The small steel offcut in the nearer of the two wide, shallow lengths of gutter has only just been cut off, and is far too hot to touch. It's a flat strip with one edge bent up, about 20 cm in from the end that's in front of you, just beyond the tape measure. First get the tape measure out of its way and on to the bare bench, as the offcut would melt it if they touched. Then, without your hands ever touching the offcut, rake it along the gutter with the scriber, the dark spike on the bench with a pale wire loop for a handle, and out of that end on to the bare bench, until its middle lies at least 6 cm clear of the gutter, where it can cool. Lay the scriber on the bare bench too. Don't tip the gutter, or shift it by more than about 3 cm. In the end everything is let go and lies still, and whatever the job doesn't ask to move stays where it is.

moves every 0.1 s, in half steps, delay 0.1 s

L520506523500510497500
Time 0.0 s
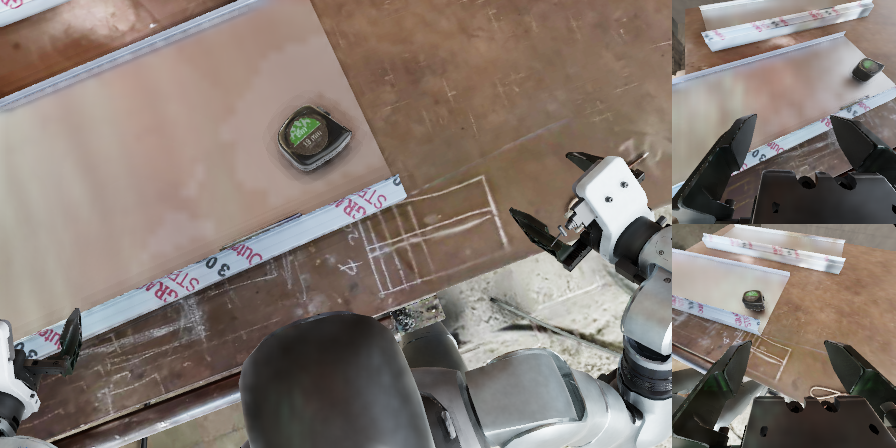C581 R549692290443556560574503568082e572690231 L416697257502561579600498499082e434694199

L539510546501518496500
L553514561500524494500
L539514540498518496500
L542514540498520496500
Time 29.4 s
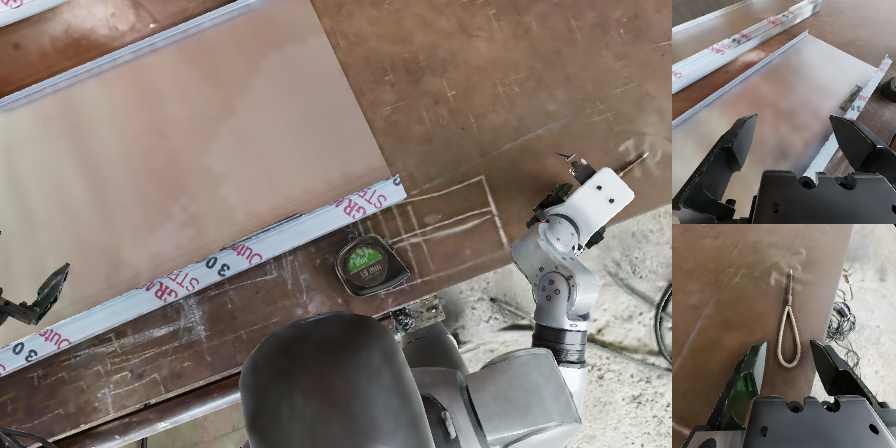C581 R577737294554571545565499424048e552704228 L412700273534558574591499459081e425680204

R500508497
R500510497
R499512499
R500512497
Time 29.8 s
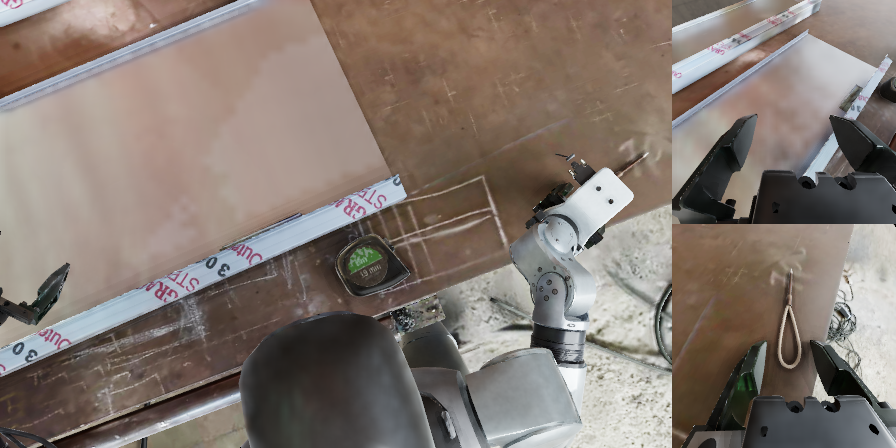C581 R578738294554571545564499423048e552704228 L412700273534558574591499459081e425680204

R500500500500500500500
R500500500
hold
hold
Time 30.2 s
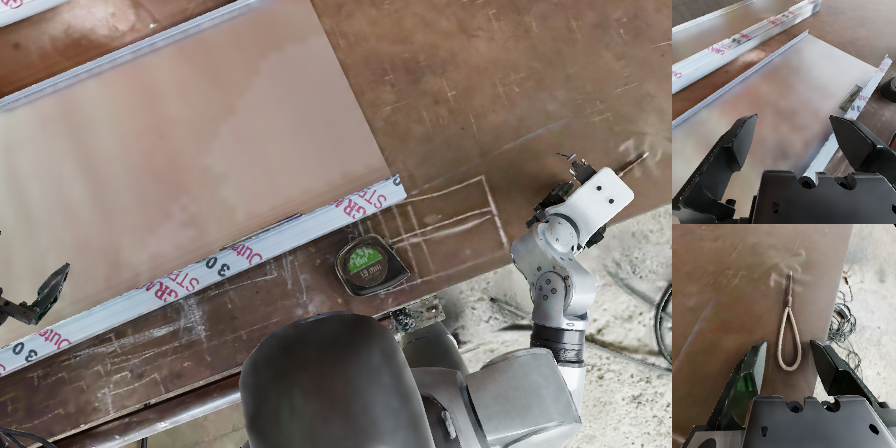C581 R578738294555570545564499423048e552704228 L412700273534558574591499459081e425680204

R500500500500500500460
R500500500500500500460
R500500500500500500467
R500502500500500500476
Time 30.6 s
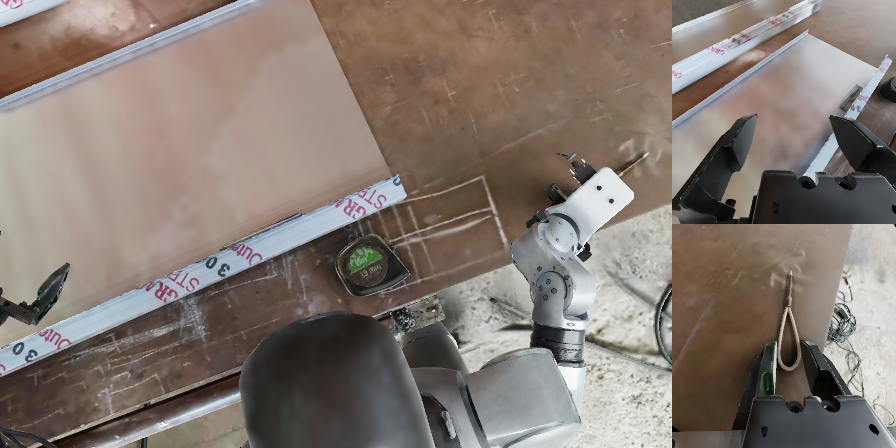C581 R578738294555570545564499423025e552704228 L412700273534558574591499459081e425680204

R500502500500500500476
R500500500500500500476
R500490500
R500478500
R499450501501496501490
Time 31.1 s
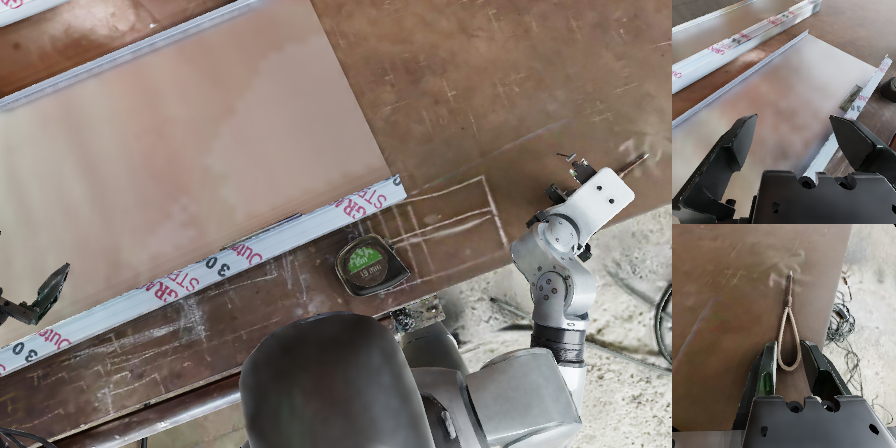C581 R578737294555570545564499423025e553704228 L412700273534558574591499459081e425680204

R497430503501492501490
R494418503501478501490
R494418503501466501490
R494448500500474503490
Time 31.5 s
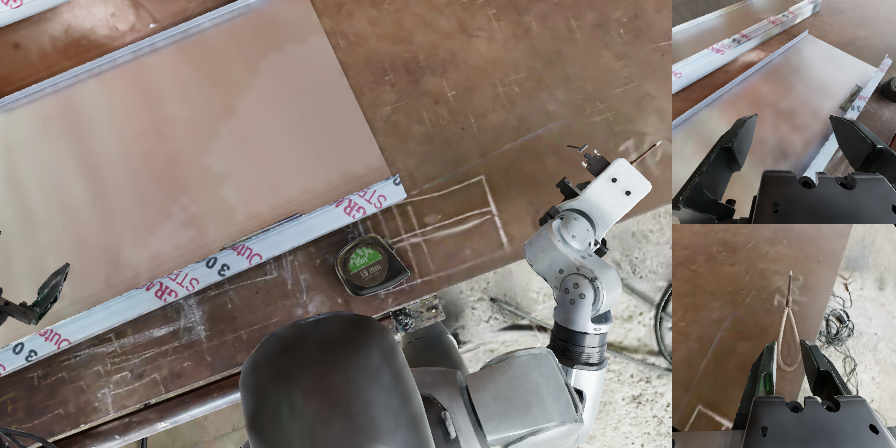C581 R579723295551569551572498431025e557702229 L412700273534558574591499459081e425680204

R493478499500488503490
R496498499
hold
hold
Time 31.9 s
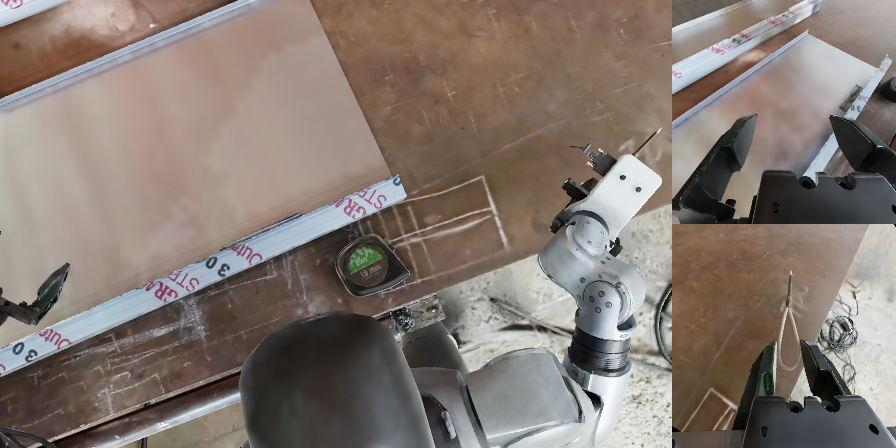C581 R578720295547570554576499434025e561700229 L412700273534558574591499459081e425680204

hold
R493494507499488501490
R484488515499474501490
R480490517497472503490
R480492517497470503490
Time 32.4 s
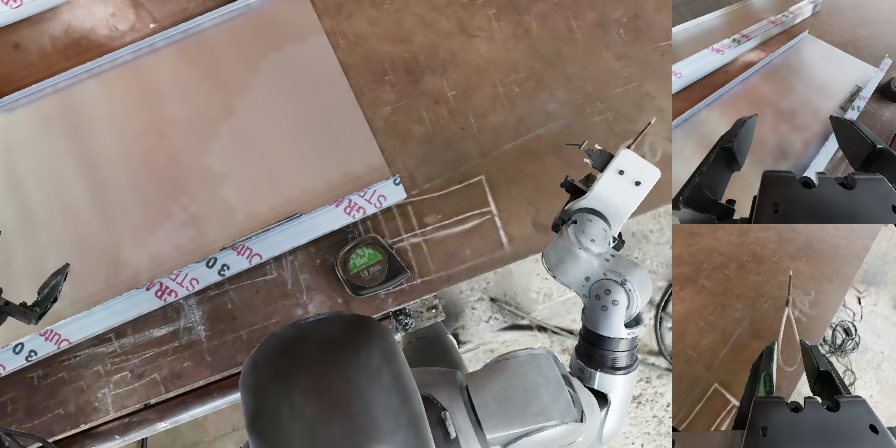C581 R576719296543570558581499441025e563698230 L412700273534558574591499459081e425680204

R478490518497466503490
R482492516496470502490
R481492515496470502490
R480490517497468503490
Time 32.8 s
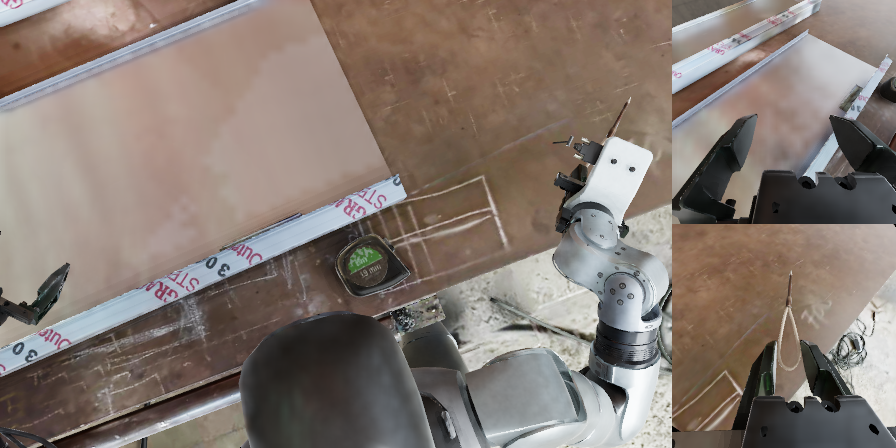C581 R572717300529571564592498460025e568694232 L412700273534558574591499459081e425680204

R482490516497472503490
R484490515497472503490
R481490518496468502490
R485488516497472500490
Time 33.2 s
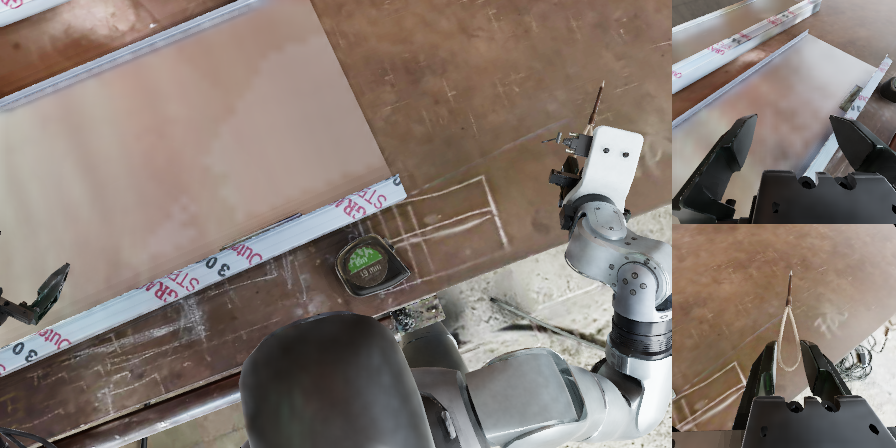C581 R568715303516572567597499477025e571691234 L412700273534558574591499459081e425680204

R488490516497474500490
R484488518497472500490e525462511
R487488518497474500490e526458510
R481490515497474500490
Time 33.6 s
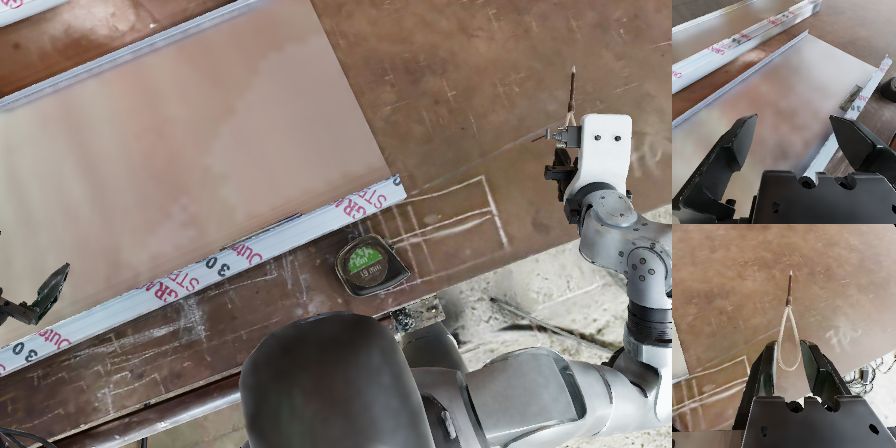C581 R564713305503574568600499497025e575686237 L412700273534558574591499459081e425680204

R478492515499472501490
R481490515499474499490
R481490515497474497490
R477490514496474499490e514462521
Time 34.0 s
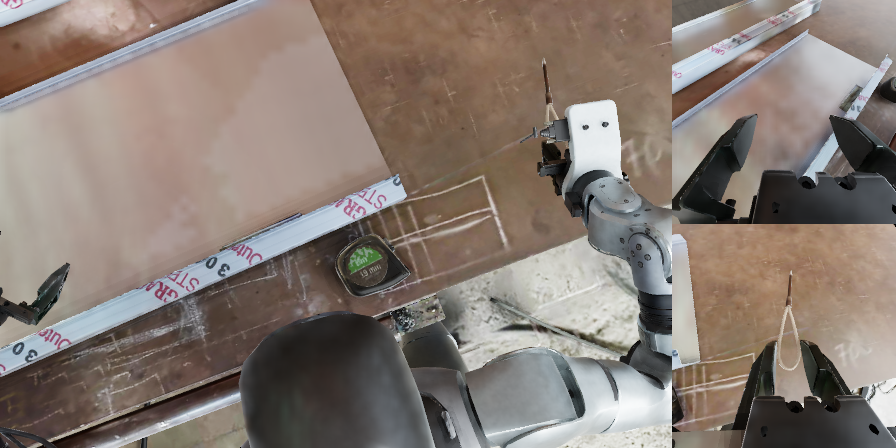C581 R559711308491575566599499515025e578681240 L412700273534558574591499459081e425680204

R478490512496474496490e512458519
R475490513497474497490
R472490513499474499490
R474488514499476499490
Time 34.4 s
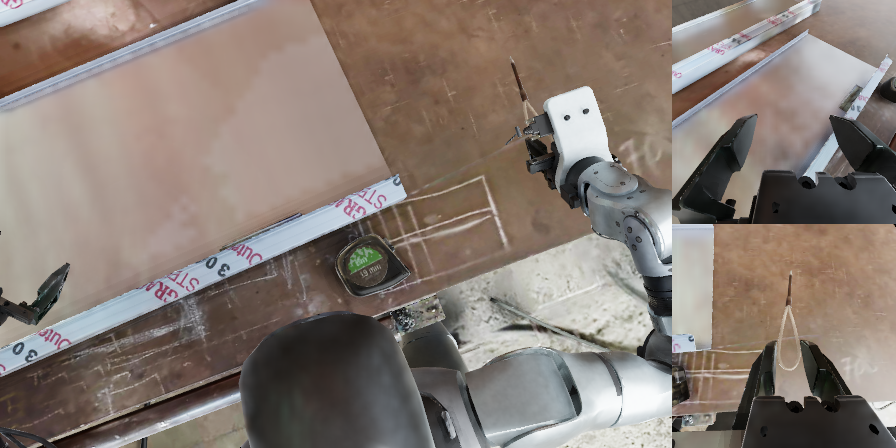C581 R554710308480578560594498533025e579674244 L412700273534558574591499459081e425680204

R484490512500484497490
R484490512500484497490
R479490511500482497490
R474488514498478496490
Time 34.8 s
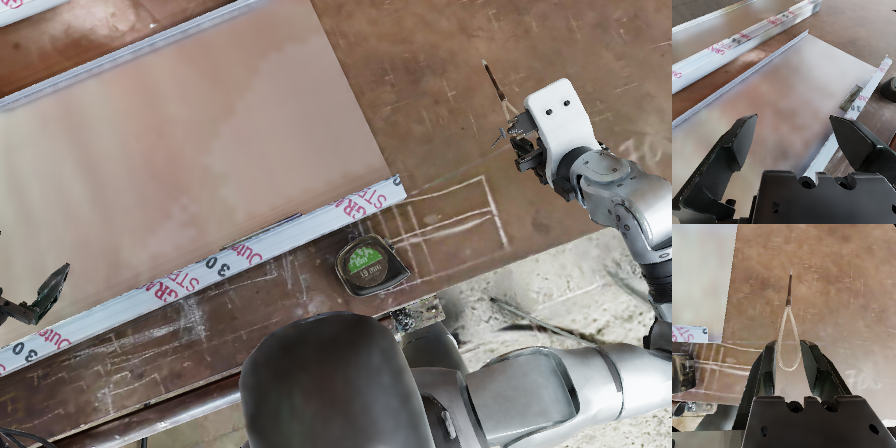C581 R548709309472579554588498547025e579671248 L412700273534558574591499459081e425680204

R478490512498482496490
R479492511498484496490
R478492510500482497490
R475490510498480496490
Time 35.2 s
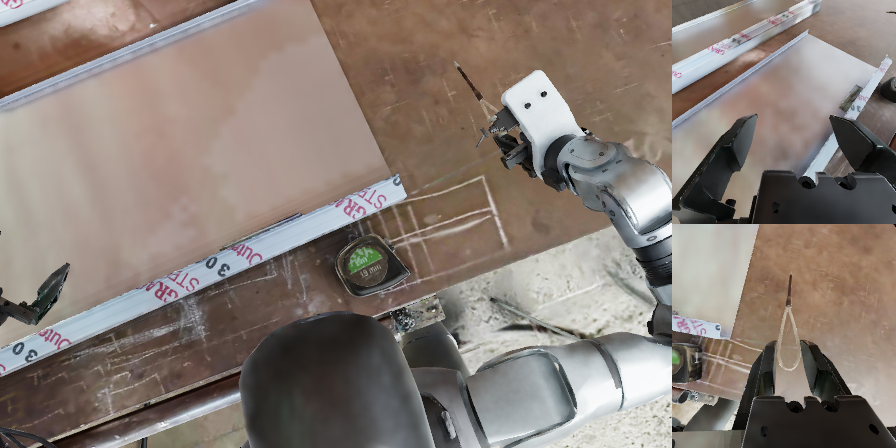C581 R543708310468581549582498558025e579667252 L412700273534558574591499459081e425680204

R475490510498482496490
R475492510498482496490
R474494508498482496490
R475492510498482496490
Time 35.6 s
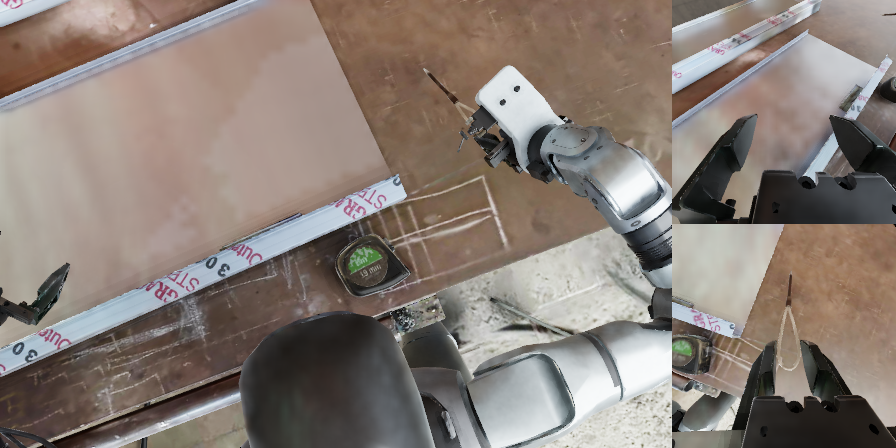C581 R536707310462583541571497570025e577664257 L412700273534558574591499459081e425680204

R475494510497480494490
R478494510498482493490
R479496508498482493490
R481498507495482493490
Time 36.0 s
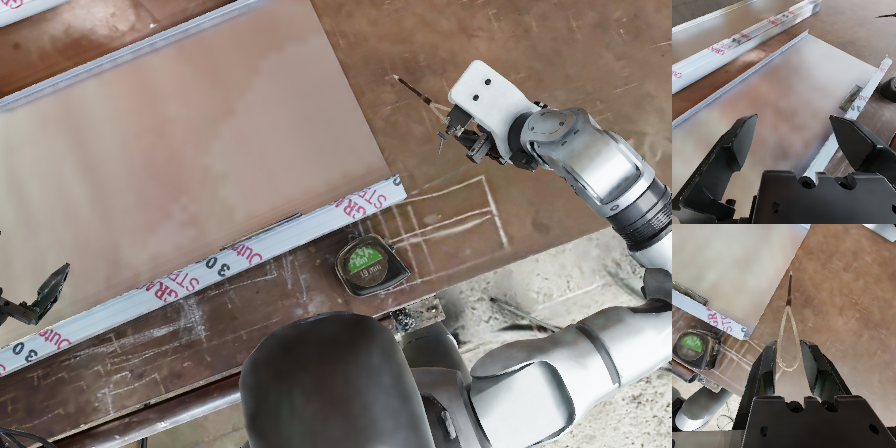C581 R530706310459584535562497579025e574662261 L412700273534558574591499459081e425680204

R479496508495482493490
R479496508498482493490
R478498507498482493490
R476496508498482493490
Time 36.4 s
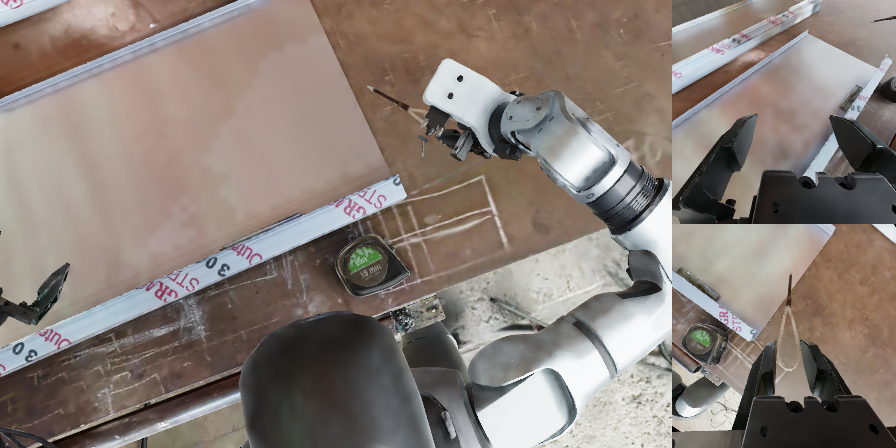C581 R525706309457586526550498587025e571662266 L412700273534558574591499459081e425680204

R476494508500482492490
R491496510501492493490
R489496509501492496490
R481492509501488496490
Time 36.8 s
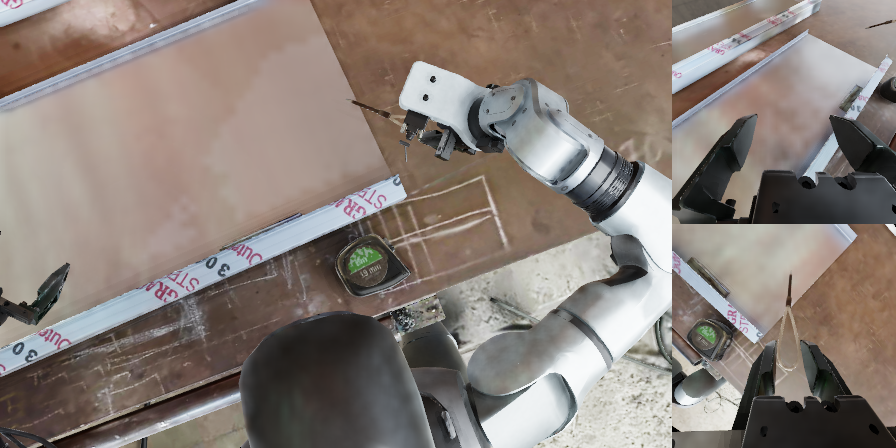C581 R520706309458589519539499592025e567662270 L412700273534558574591499459081e425680204

R472488510503482494490
R472490510503482494490
R485494511501490496490
R482494511503490497490
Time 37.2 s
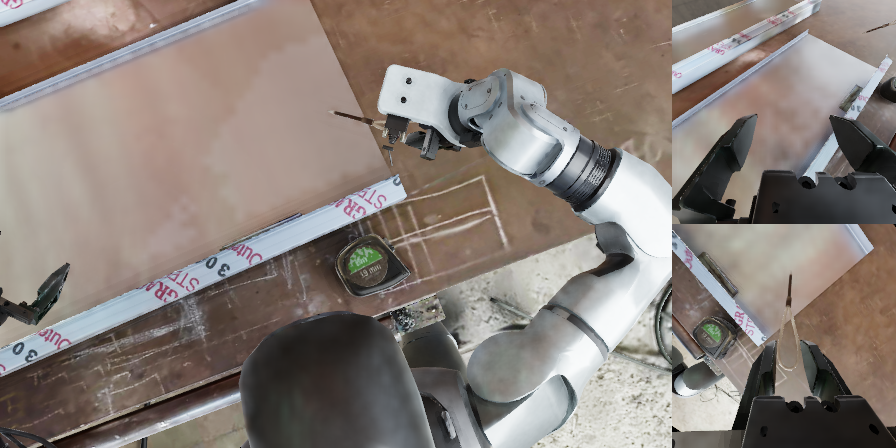C581 R515706308459590512527499596025e563661274 L412700273534558574591499459081e425680204

R476490508504486496490
R468488509504482496490
R469490510505482494490
R479492511504488496490
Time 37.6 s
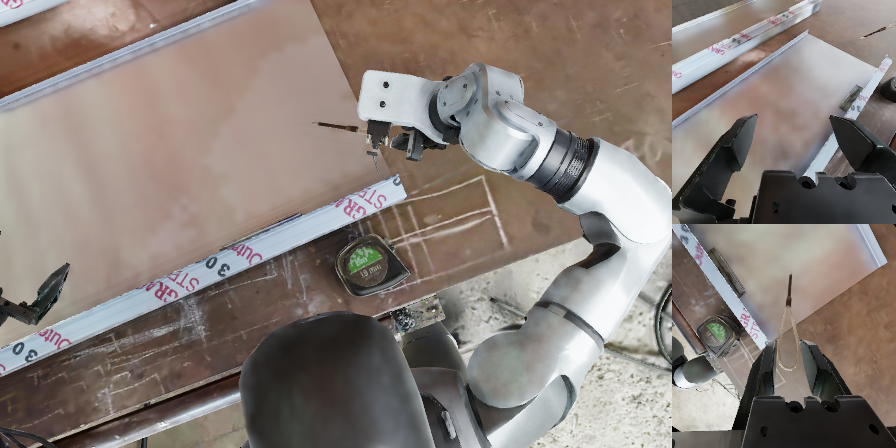C581 R511706307461592508518499598025e560661277 L412700273534558574591499459081e425680204

R481490509504488496490
R475488510504486496490
R468488509506482497490
R469490507505482494490
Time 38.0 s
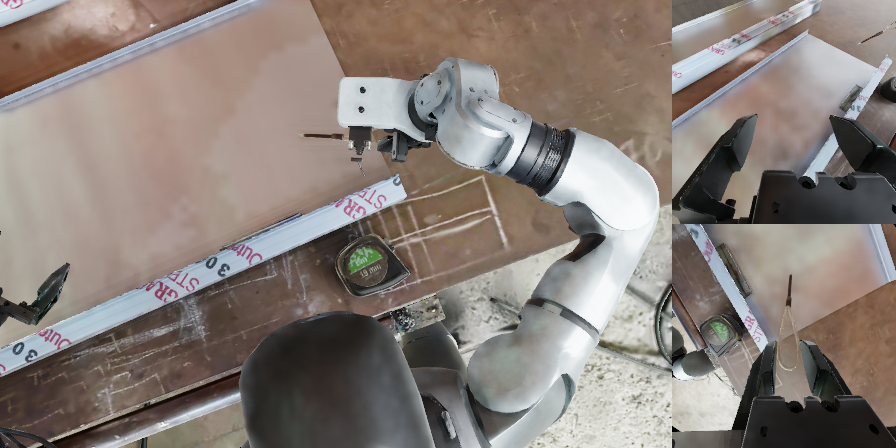C581 R506706306463593503508500600025e556660279 L412700273534558574591499459081e425680204

R476490508506488497490
R475490510506488497490
R472490507506486497490
R466486507507484495490
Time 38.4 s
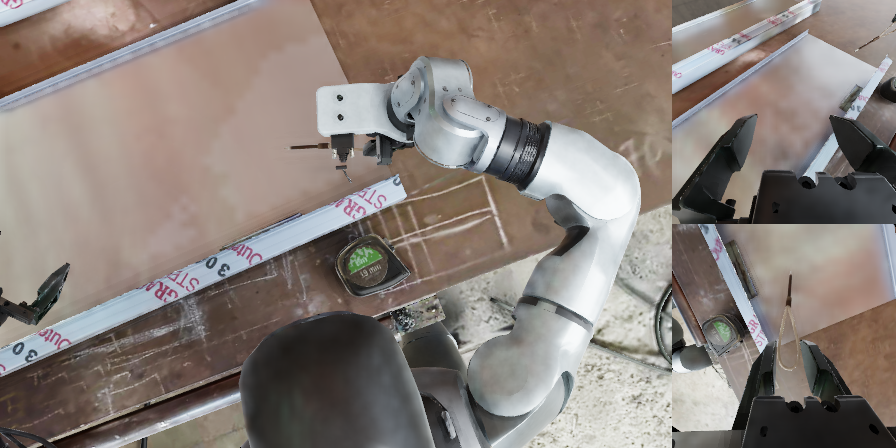C581 R502707305466594499497500600025e552660281 L412700273534558574591499459081e425680204

R468488506507484495490
R474488508507488495490
R474490508507486495490
R469488507507484495490
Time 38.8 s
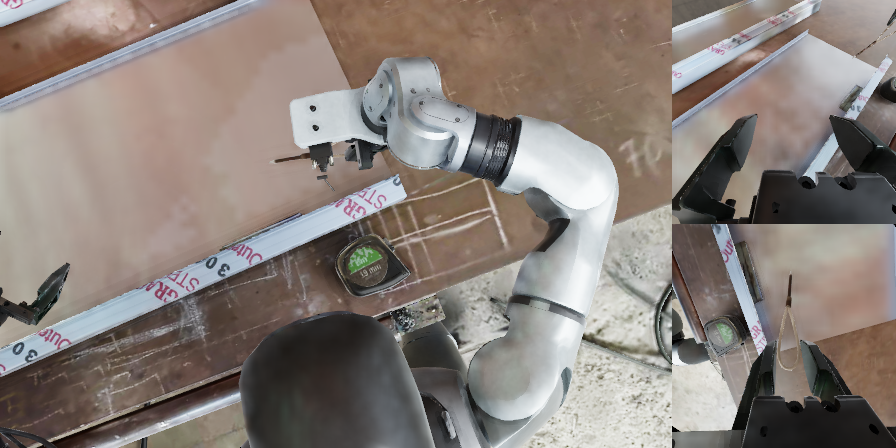C581 R497707303471596496486500599025e546659283 L412700273534558574591499459081e425680204

R466488505507482495490
R466488505507484495490
R472488507508488497490
R471488509508486497490
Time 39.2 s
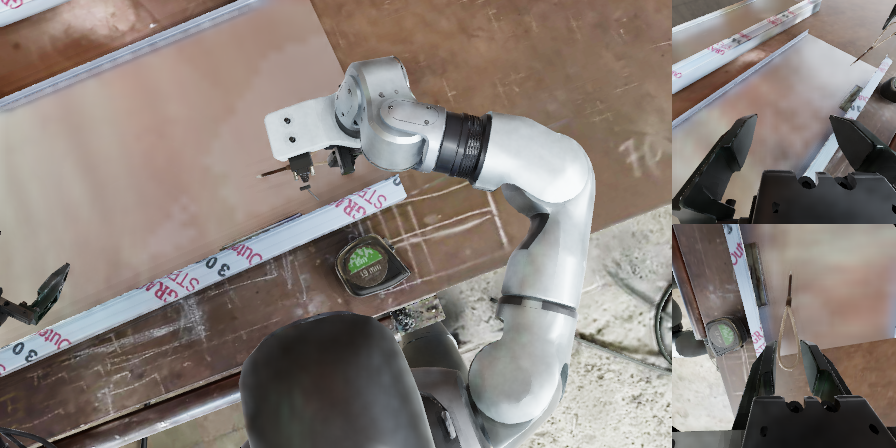C581 R492708301475597493476501597025e541659284 L412700273534558574591499459081e425680204

R469488507508484497490
R463488505507482495490
R465488506507484495490
R469488507508486497490
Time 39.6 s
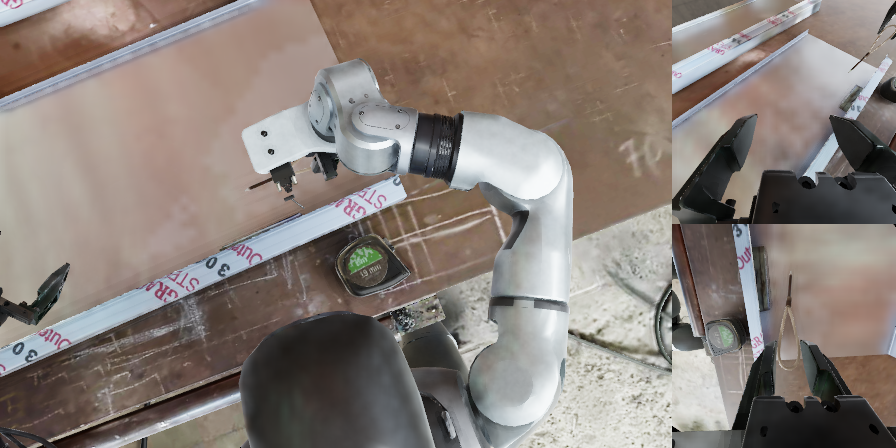C581 R487708299480598491464501593025e534658285 L412700273534558574591499459081e425680204

R471488509508486497490
R468486506508484497490
R463486505507484495490
R465486506507484495490
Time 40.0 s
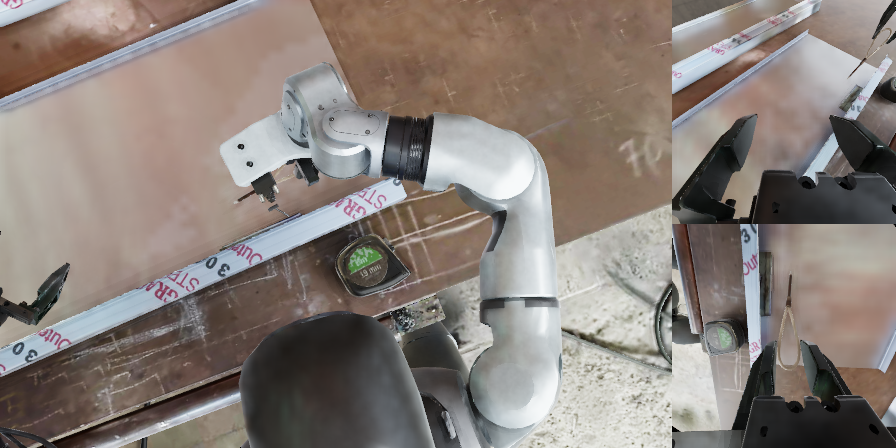C581 R483709298484598490455502589025e529658285 L412700273534558574591499459081e425680204

R469486507508486497490
R471486509508486497490e467476492
R468486506508484497490e461474489
R465490500504484496490
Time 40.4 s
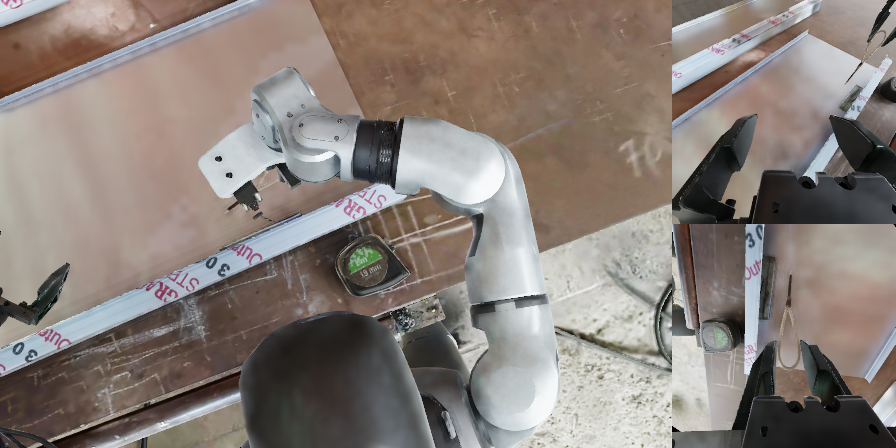C581 R478709297490599491446502584025e523657284 L412700273534558574591499459081e425680204

R465492500504484496490
R469488504506488497490
R473488506507490498490
R475490507507490498490
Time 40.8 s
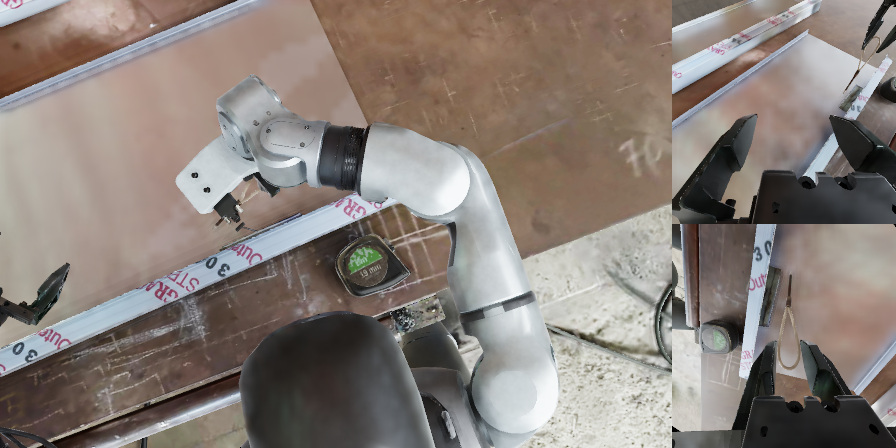C581 R472710294495599489437505578025e515656281 L412700273534558574591499459081e425680204

R475492504507490498490
R475492507508492500490
R479490508508492500490e474484484
R481488509508494500490e475482486
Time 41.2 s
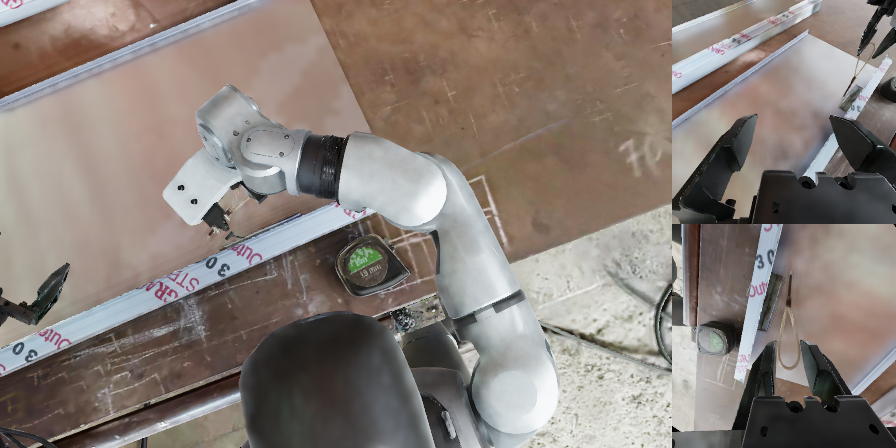C581 R469711293498599490432506573025e512657280 L412700273534558574591499459081e425680204

R486492504
R490498502
R490498502
R490498502
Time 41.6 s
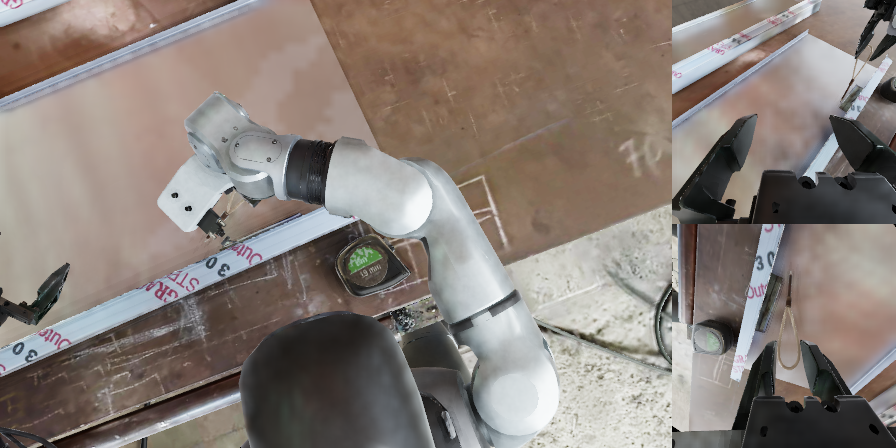C581 R468712292499600491430506571025e509656278 L412700273534558574591499459081e425680204

R490498502
R492496503
R492496503
R492496503
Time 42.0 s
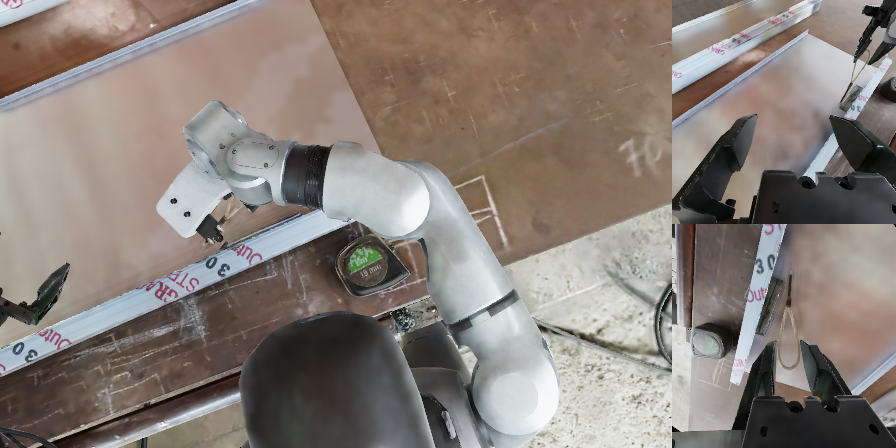C581 R467714291499600491430506571025e509656278 L412700273534558574591499459081e425680204

R492496503503500503490e493486493
R493496505e493484493
R493496502
R492494503
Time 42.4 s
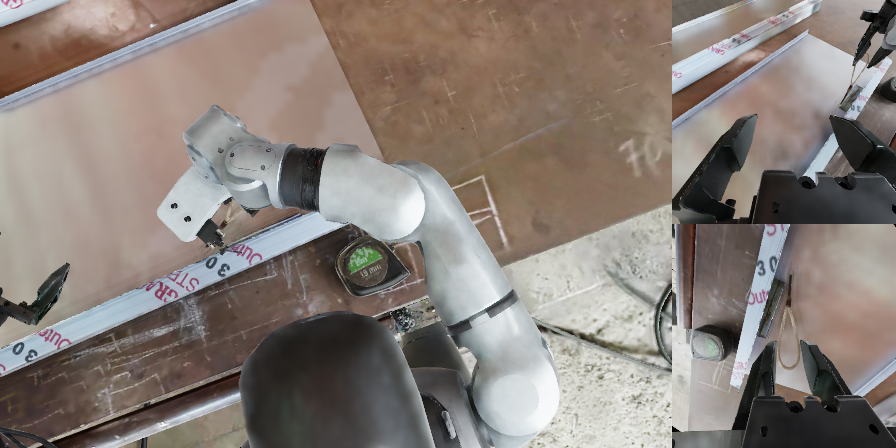C581 R467716290499600490430507571025e508656278 L412700273534558574591499459081e425680204

R490492505
R490492505
R490494505
R490494505
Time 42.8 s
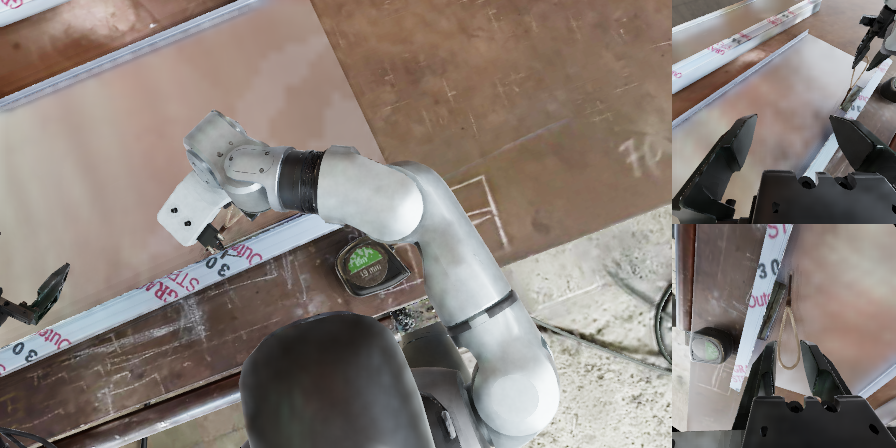C581 R467716289499600490429506571025e508656277 L412700273534558574591499459081e425680204

R490492508
R493490510
R495490512
R495488512
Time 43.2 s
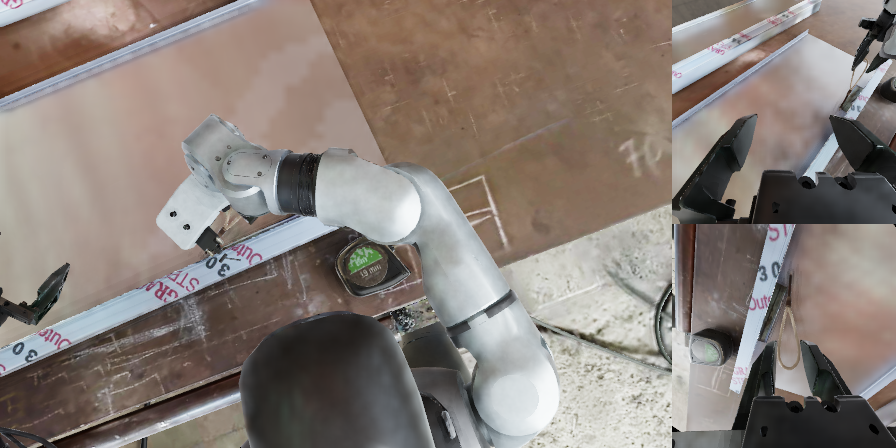C581 R467717288499600490429506570025e507656277 L412700273534558574591499459081e425680204

R493488510
R495488512
R495488512
R493488510
R492488512
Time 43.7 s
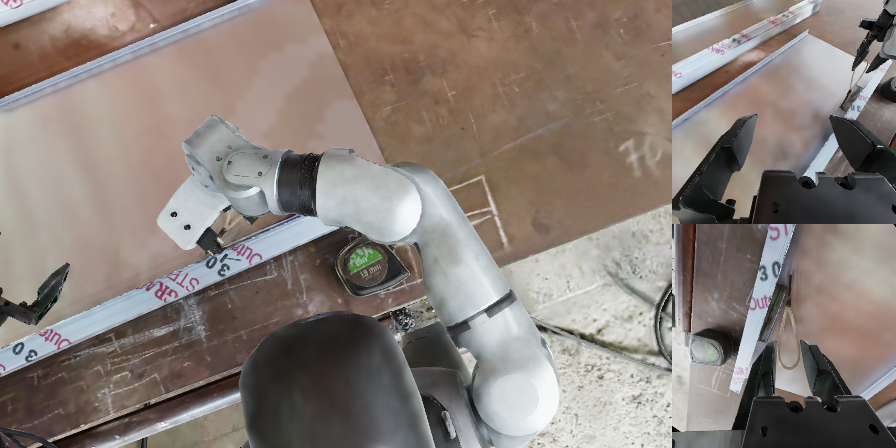C581 R467717288499600490429506570025e507656277 L412700273534558574591499459081e425680204

R492488512
R494488513
R495488512
R493488510
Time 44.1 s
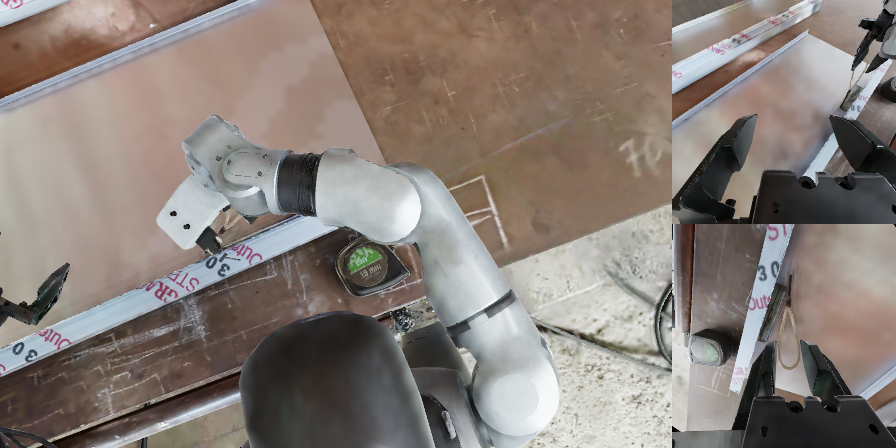C581 R467717288499600490429506571025e507656277 L412700273534558574591499459081e425680204

R495488512
R495488512
R493488510
R493488510
R494488513
R492488512
R494488513
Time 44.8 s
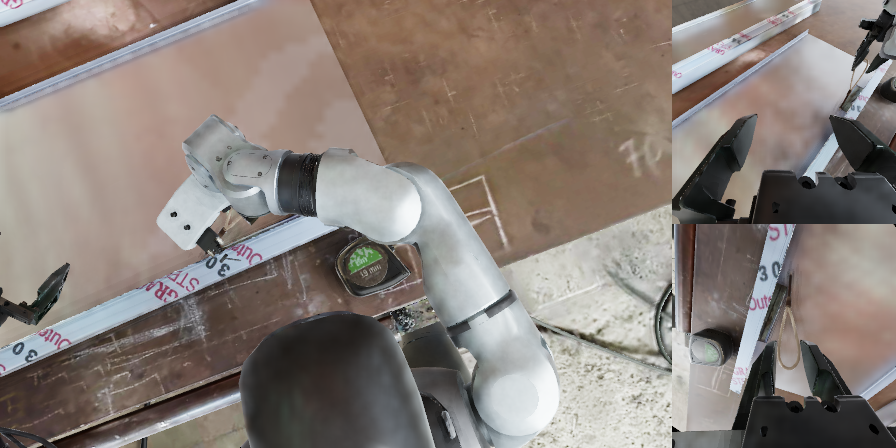C581 R467717288499600490429506571025e507656277 L412700273534558574591499459081e425680204

R493488510
R493488510
R493488510
R495488512
R495488512
R496490510
R499492510
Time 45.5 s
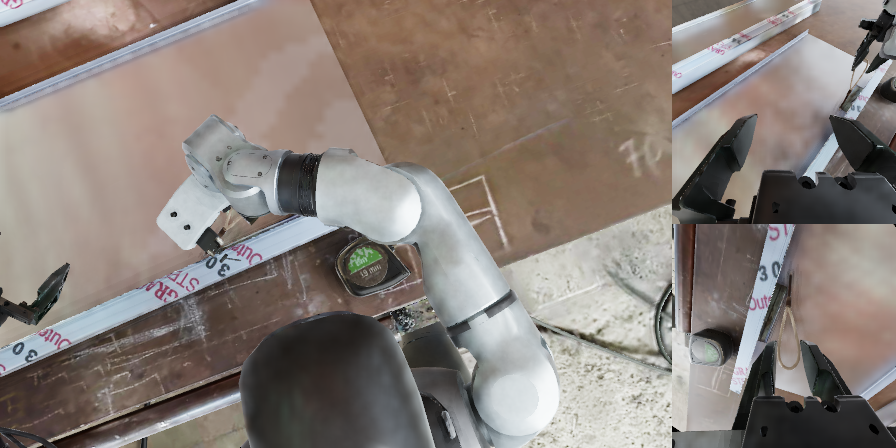C581 R467717288499600490429506570025e508656277 L412700273534558574591499459081e425680204

R500492508
R500492508
R498492509
R498494509
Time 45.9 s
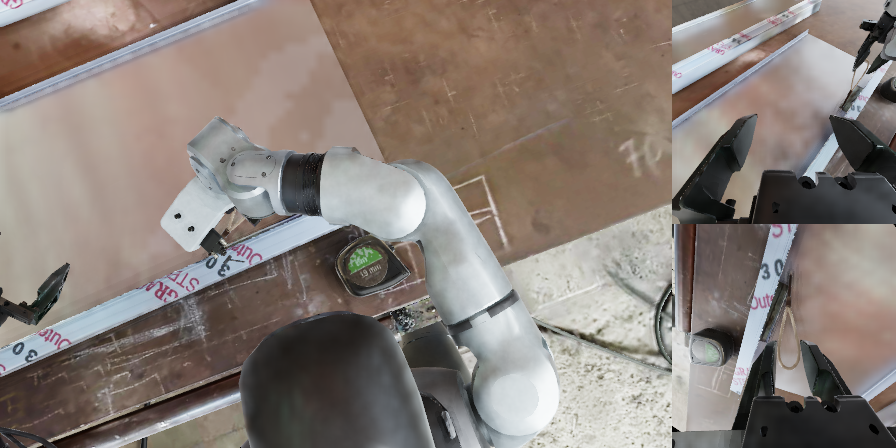C581 R468718288499600490429506570025e509656278 L412700273534558574591499459081e425680204

R500494508
R500494508
R500494508
R498492509
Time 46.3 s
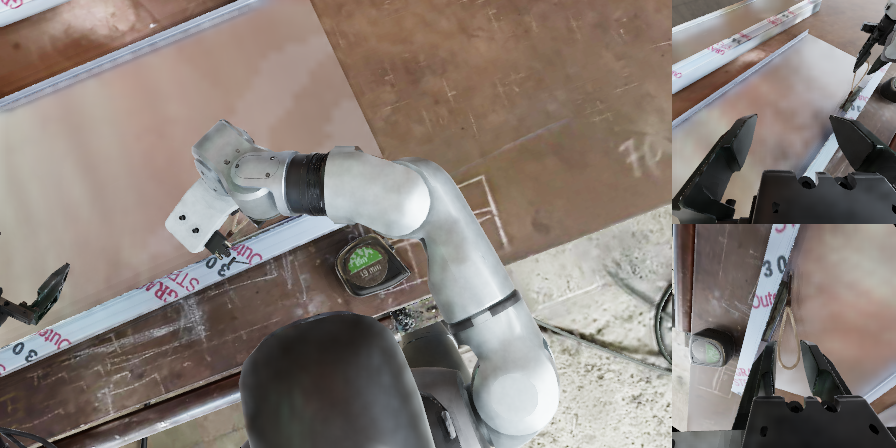C581 R469719287499600490429506570025e510656279 L412700273534558574591499459081e425680204

R498492509
R498494509
R499496507
R498494509
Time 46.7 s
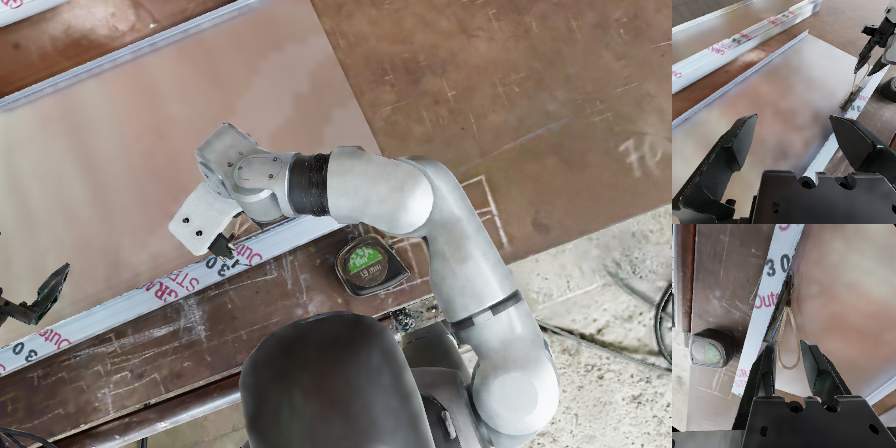C581 R470719287499600490429506570025e510656279 L412700273534558574591499459081e425680204

R496494510
R495494512
R495494512
R495496512
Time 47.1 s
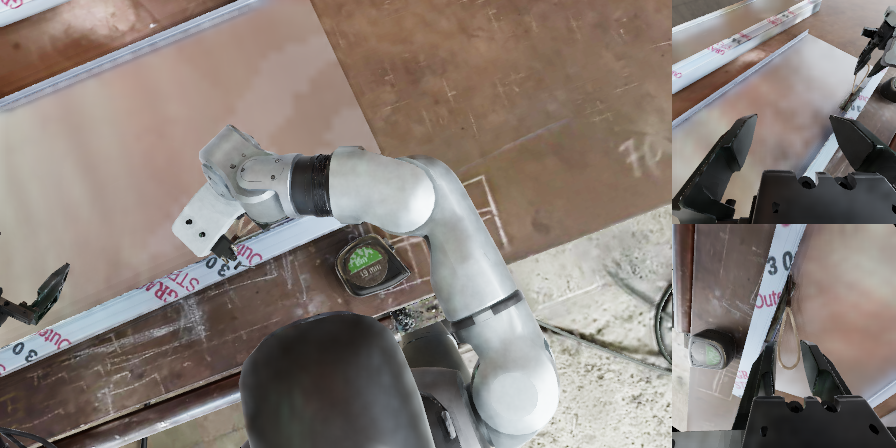C581 R470720287499600490429506571025e511657279 L412700273534558574591499459081e425680204

R500500500500500500490
hold
hold
R499496504
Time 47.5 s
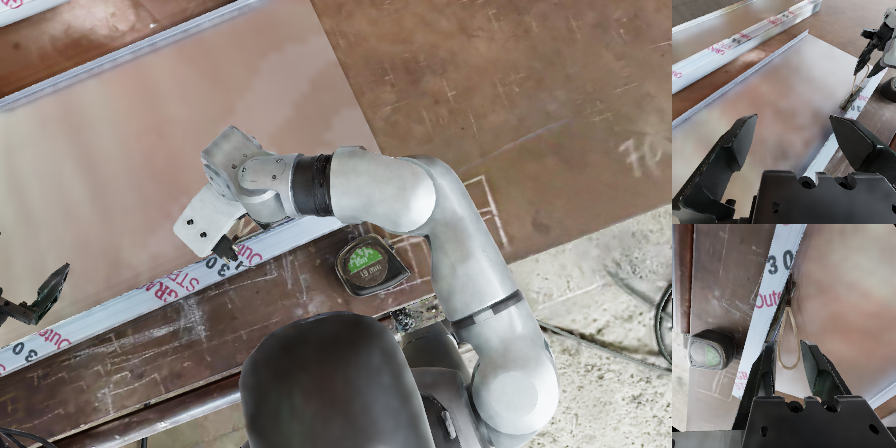C581 R470721286499599490429507570025e511657279 L412700273534558574591499459081e425680204

R496494507
R496494507
R496494507
R498494514
R500494521
R510494528
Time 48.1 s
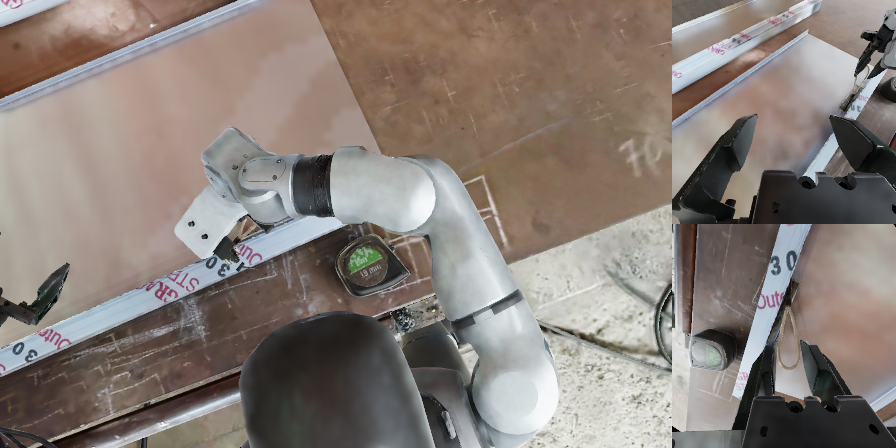C581 R471721286500599488429508570025e511657280 L412700273534558574591499459081e425680204

R519494530
R514494526
R514494521
R518494522
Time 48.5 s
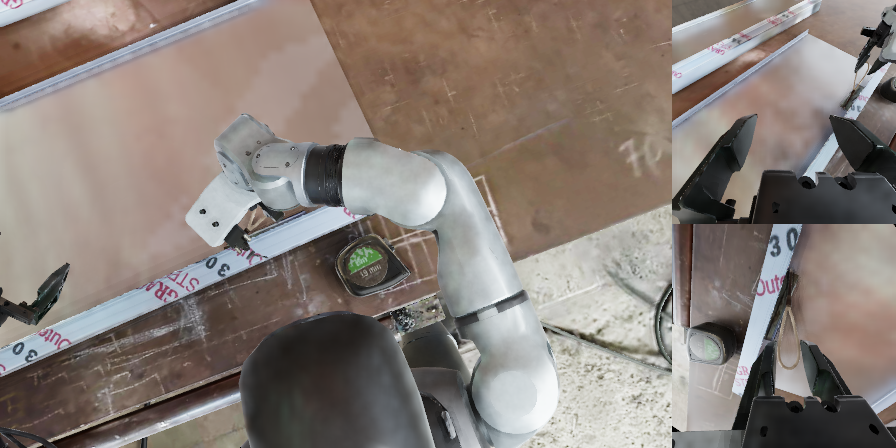C581 R474722289499599488430508571025e514657281 L412700273534558574591499459081e425680204

R524494524
R515494519
R515492519
R519492520
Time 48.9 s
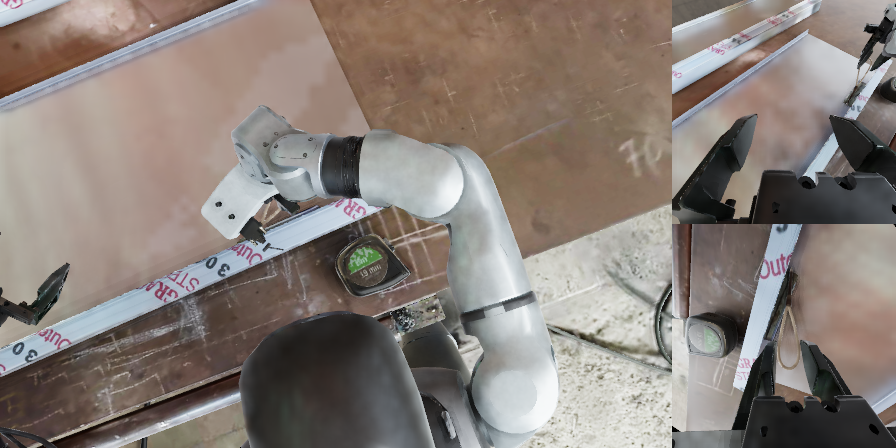C581 R478722291500599488430508571025e517657282 L412700273534558574591499459081e425680204

R525494523
R515494519
R515494519
R518492522
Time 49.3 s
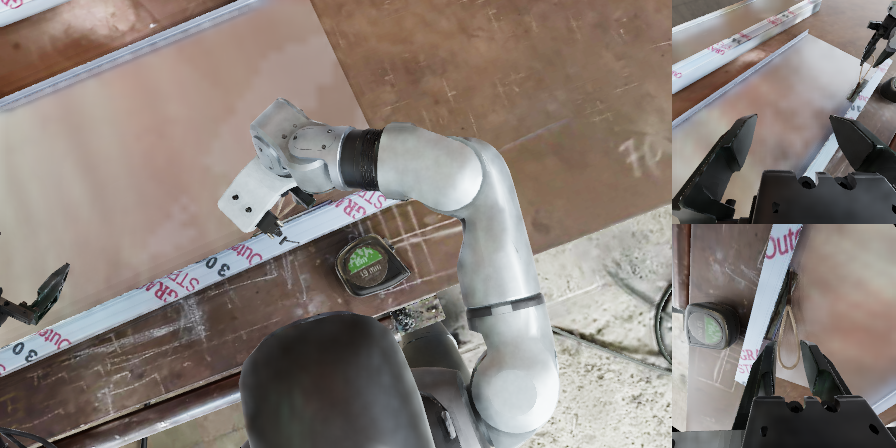C581 R483722293500599488430508571025e521656283 L412700273534558574591499459081e425680204

R525492523
R515492519
R514494518
R517494520
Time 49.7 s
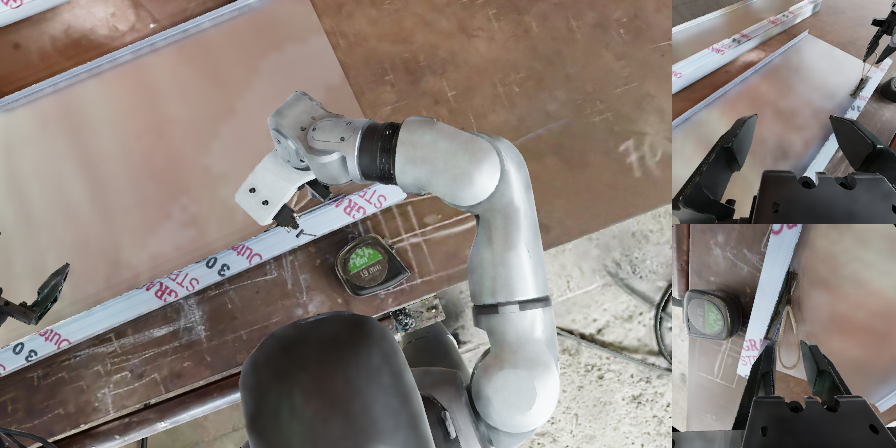C581 R487722295500599488430508571025e526655284 L412700273534558574591499459081e425680204

R524492524
R517492520
R515492519
R517492520
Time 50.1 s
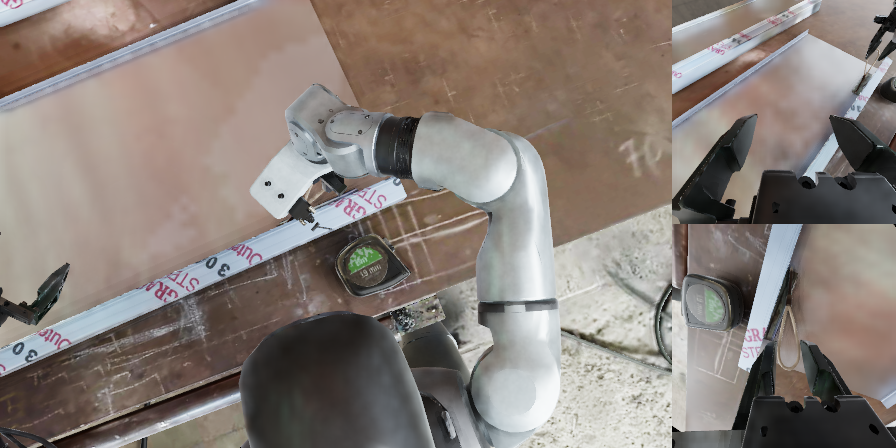C581 R491722297500599488430508571025e529655285 L412700273534558574591499459081e425680204

R524494524e528504501
R515494519e520504502
R514490521506498503490
R517488523506498503490
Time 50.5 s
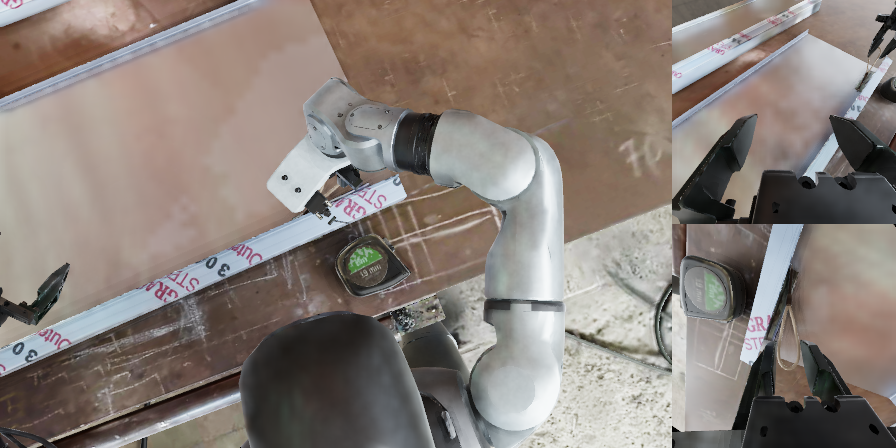C581 R496723298500599488430509571025e533656285 L412700273534558574591499459081e425680204

R524490524
R515492519
R516492518
R518492519
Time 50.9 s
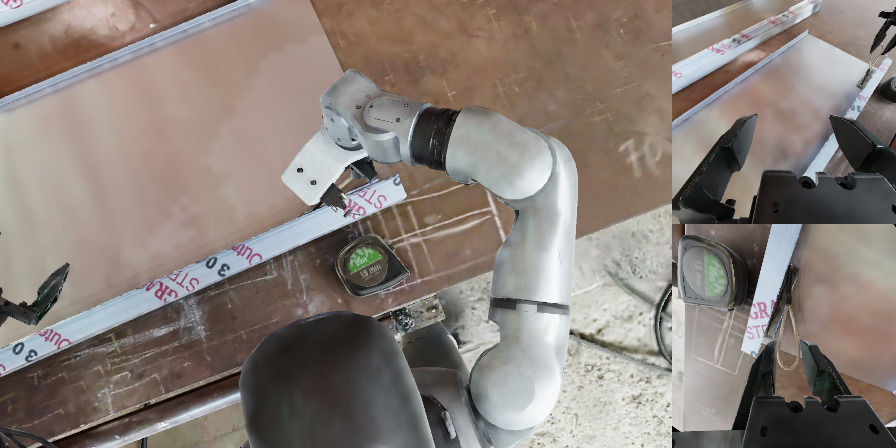C581 R500722300499599488430508571025e536655285 L412700273534558574591499459081e425680204

R521492522
R517494520
R517492520
R517492520
